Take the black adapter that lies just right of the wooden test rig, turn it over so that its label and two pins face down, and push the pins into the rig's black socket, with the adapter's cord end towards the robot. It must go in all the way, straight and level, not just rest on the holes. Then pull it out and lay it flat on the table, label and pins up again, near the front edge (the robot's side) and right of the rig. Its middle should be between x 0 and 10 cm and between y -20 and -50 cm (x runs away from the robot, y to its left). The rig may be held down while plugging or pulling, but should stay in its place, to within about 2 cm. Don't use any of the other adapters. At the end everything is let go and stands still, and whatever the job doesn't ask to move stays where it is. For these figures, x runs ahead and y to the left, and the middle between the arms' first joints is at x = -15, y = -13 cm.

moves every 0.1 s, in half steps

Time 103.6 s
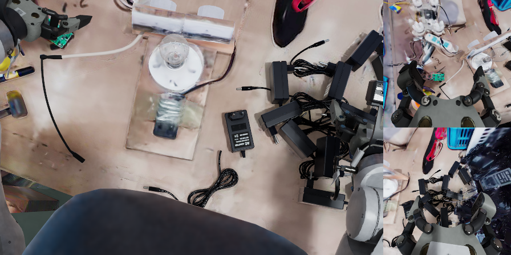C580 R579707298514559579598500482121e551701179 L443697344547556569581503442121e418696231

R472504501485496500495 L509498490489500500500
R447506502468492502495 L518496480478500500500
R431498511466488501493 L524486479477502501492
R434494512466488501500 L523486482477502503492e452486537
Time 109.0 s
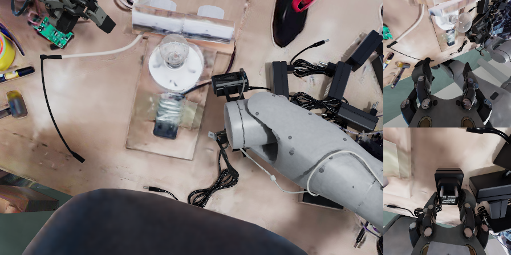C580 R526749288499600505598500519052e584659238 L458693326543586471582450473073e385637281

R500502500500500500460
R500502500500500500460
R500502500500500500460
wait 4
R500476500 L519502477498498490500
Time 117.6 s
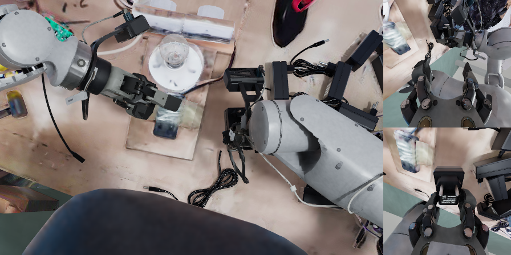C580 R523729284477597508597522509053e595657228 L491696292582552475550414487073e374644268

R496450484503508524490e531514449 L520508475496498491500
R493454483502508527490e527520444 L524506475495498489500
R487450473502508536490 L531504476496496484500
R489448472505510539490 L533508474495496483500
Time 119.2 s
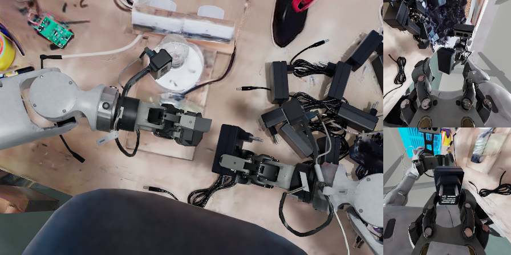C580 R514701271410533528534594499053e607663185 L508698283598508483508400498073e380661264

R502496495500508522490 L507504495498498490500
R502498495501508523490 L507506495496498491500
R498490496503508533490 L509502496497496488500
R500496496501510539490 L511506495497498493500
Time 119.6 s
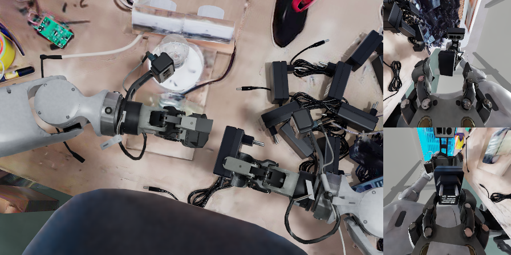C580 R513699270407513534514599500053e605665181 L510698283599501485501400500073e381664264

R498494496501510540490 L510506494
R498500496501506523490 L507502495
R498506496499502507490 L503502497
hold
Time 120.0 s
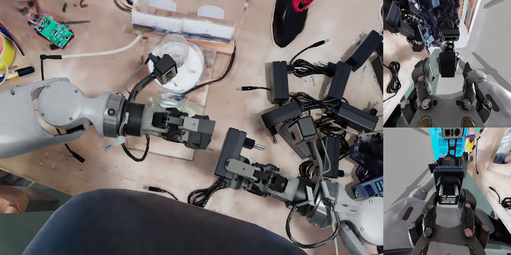C580 R513698269407500537500600500053e603668180 L511698282599500485500400501073e382665264

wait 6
L515500494
L529500491
L528496489
L522496491
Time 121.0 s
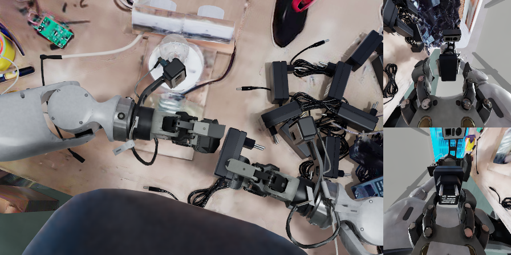C580 R513698269407500537500600500053e603668180 L515699281599500485500400501073e385667264

L519498494
L519498494
L516498496
L513498495
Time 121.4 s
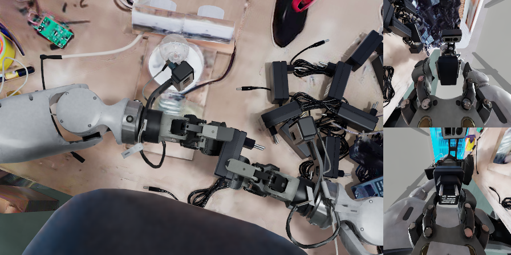C580 R513698269407500537500600500053e603668180 L518699280599500485500400501073e387669265

L512498497
L514498497
L510498498
L504500498500500500460
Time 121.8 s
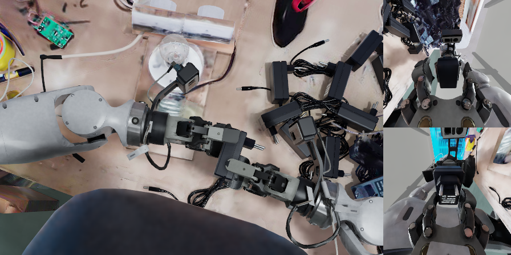C580 R513698269407500537500600500053e603668180 L520698279599500485500400501067e388670265

L500500500501500502460
L500500500501500502460
L500498500500500500460
L500498500500500500460
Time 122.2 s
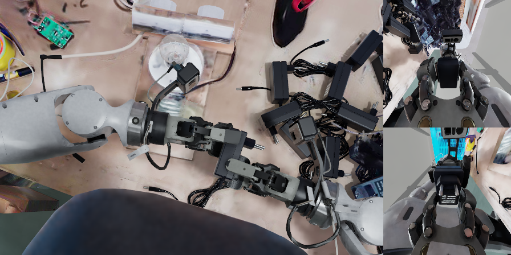C580 R513698269407499537499600500053e603668180 L520699279599501485501400501053e388670265

L500500500500500500460
hold
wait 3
R500500500499500498520
R500500500499500498520
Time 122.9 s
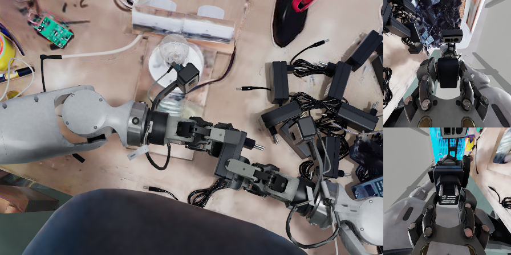C580 R513698269407500537500600499061e604668180 L520699279599501485501400501053e388670265

R501498502500500500518
R503498503502500499505
hold
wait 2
L472498511
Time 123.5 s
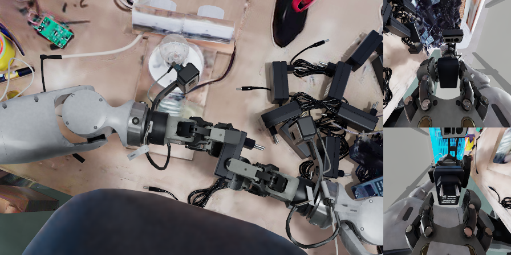C580 R513698269407501537500600500072e604668180 L520698279599500485501400501053e387669265

L444498521501500502490
L452502520
L456508514505498517490
L448512510508498531490
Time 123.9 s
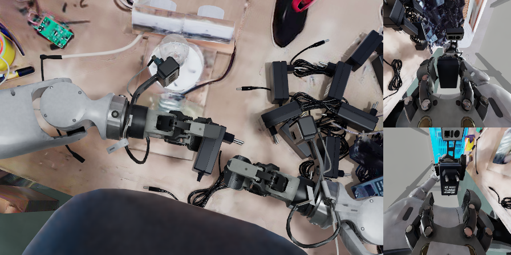C580 R513698269407500537501600500072e604668180 L510700282598510485510400499053e381662264

L438514519513498538490
L443516514513498538490
L449518512513498538490
L453520511511498537490
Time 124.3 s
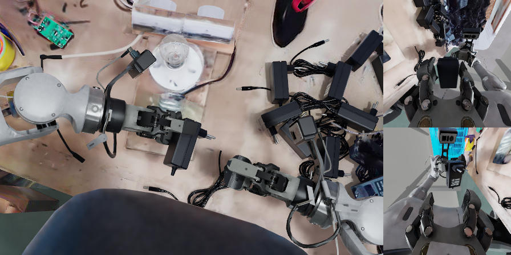C580 R513698269407500537501600500072e604668180 L499705284592538489537408491053e373651263

L458520508512498536490
L463522509513498538490
L470522506512498536490e496490500
L474522506512498536490e502500504
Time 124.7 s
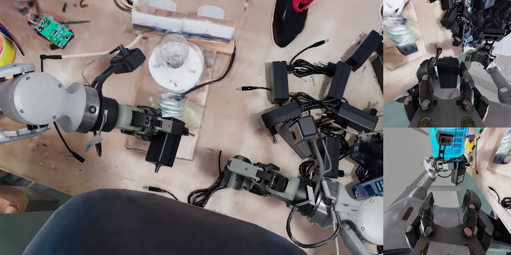C580 R513698269407500537501600500072e604668180 L491710286578563495562423485053e371647263

L478522505511500537490
L486520503511500537490
L491520506512500534490
L496522502510500535490
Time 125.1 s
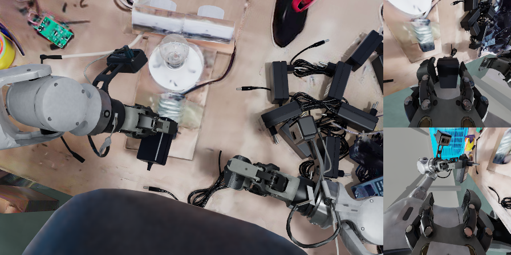C580 R513698269407500537501600500072e604668180 L486716288557582501581444481053e375649268

L498522501511500537490
L503518501510500535490
L504518500510500535490
L505518502511500537490
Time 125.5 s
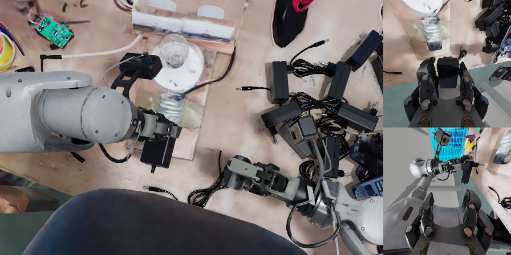C580 R513698269407500537501600500072e604668180 L488720286538592505591463480053e387647279

L487522516517500547490e642316626
L475524528521498556490e671322603
L469524536523498556490e668354568
L474520537521500547490e651394536
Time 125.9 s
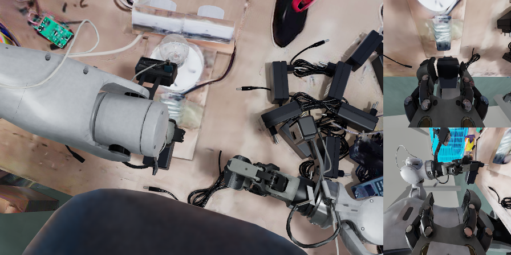C580 R513698269407500537501600500072e604668180 L486724287510599513598493479053e412623295

L491516525514502523490
L498516512504500505490
L498514505e526478500
L498514501e534470499
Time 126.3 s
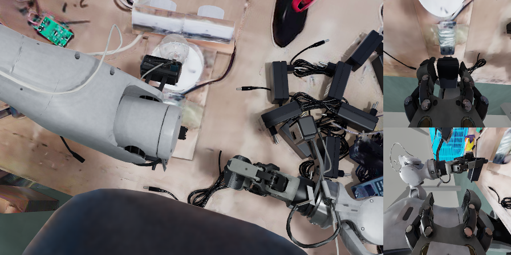C580 R513698269407500537501600500072e604668180 L486727289505599517598499479053e422616296

L497512508
L498510505
L501510502e529478497
L500514500e539472495
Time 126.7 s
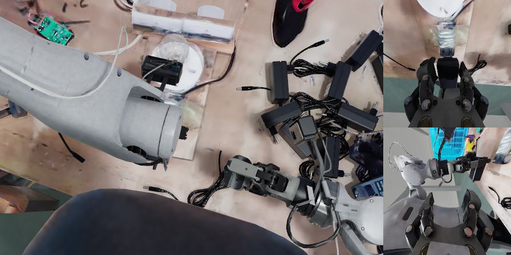C580 R513698269407500537501600500072e604668180 L486729290505599517598499479053e427613296

L496508506
L495502504
hold
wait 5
L501506502
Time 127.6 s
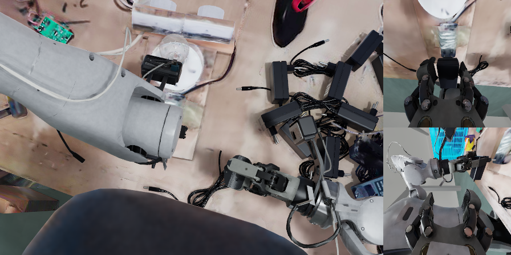C580 R513698269407500537501600500072e604668180 L486730290504598517598500478053e430611295

L501512502
L498512501e528486495
L499510498e535478495
L498506505
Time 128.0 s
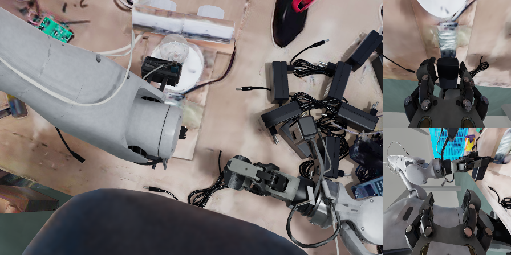C580 R513698269407500537501600500072e604668180 L486732290504599517598499479053e434609295

L500506504
L500506500
L499508498e522492495
L500508500e526488494
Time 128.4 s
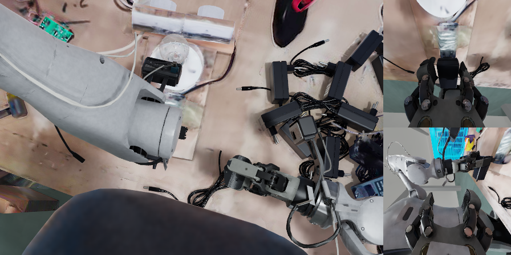C580 R513698269407500537501600500072e604668180 L486733290504599517598499479053e436608294

L499504503
L499504503
L500510500
L500514500
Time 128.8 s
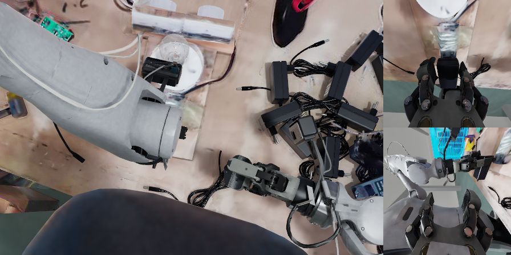C580 R513698269407500537501600500072e604668180 L486734290504599517598500479053e438608294

L500512500
L500512500e516502498
L500514500e516504498
L499510503
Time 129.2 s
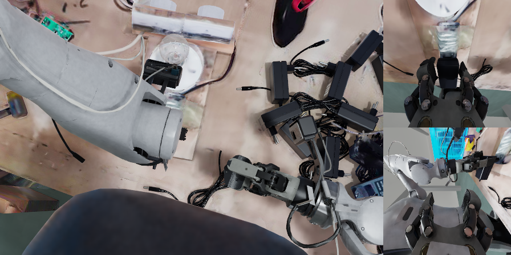C580 R513698269407500537501600500072e604668180 L486736290504599517598500479053e440609294

L501506502
L500506500
L500508500
L500508500
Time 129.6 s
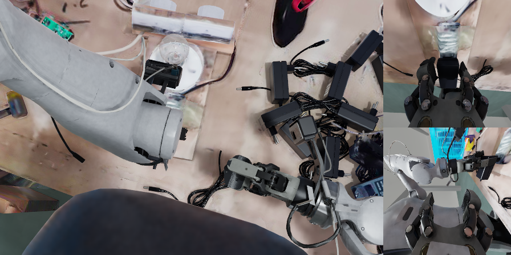C580 R513698269407500537501600500072e604668180 L486737290504599517598500479053e440609294

L500506500
L500500500
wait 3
L500492500
L500486500
L501470502
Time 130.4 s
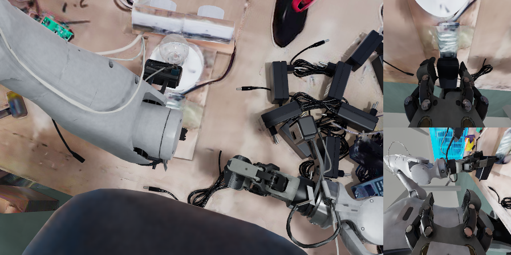C580 R513698269407500537501600500072e604668180 L486735290504598517598500478053e438608294

L501458502
L501444497496500484490
L503434490491500467490
L497424488489500463490
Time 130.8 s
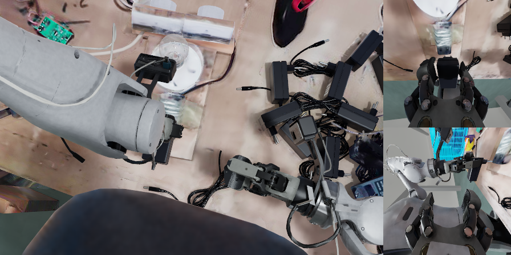C580 R513698269407500537501600500072e604668180 L486724289518598512596485478053e427600292

L499418487489500463490
L515424490491500463490
L525434492491500463490e401500475
L532448494489502461490e417518482
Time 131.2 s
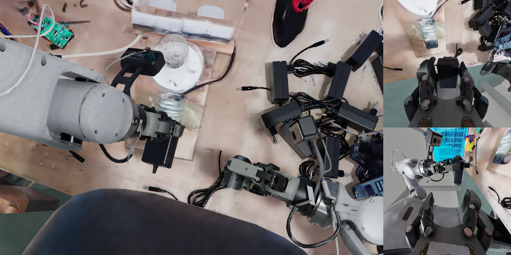C580 R513698269407500537501600500072e604668180 L490710286544590505588458479053e408597287

L540458497489500461490
L536468498489500463490
L533476497489502463490
L527482498489500463490
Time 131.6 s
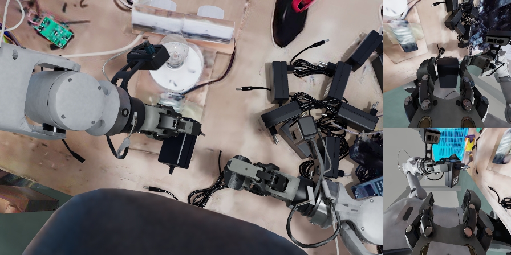C580 R513698269407500537501600500072e604668180 L498703285567574498573434481053e398602286

L525486498488500464490e462552498
L522490495488500464490e468556500
L523490497489500463490
L519496494488502464490
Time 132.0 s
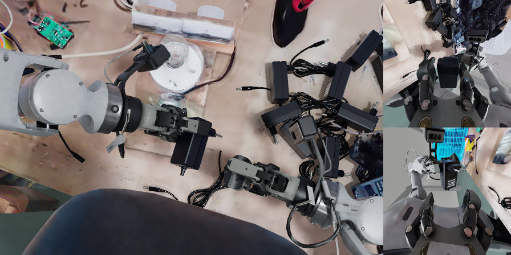C580 R513698269407500537501600500072e604668180 L504699284585553492552415487053e392612286

L518500497488502464490
L508504499494500479490
L507506497494500481490
L514496497492502471490
